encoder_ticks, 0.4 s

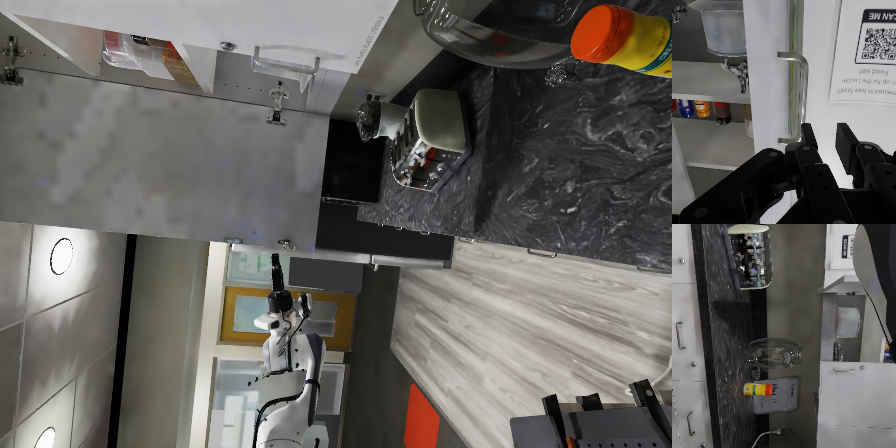R joints -82 -64 95 -76 -40 116 94, 626 400 569, 73 -65 20, 66 75 0, 22. Camera 133 -606 569, 53 83 -15, 1 -19 -98
1111,1322,3132,1183,1588,3364,3116,22

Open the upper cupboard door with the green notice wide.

1109,1320,3132,1185,1589,3361,3114,21
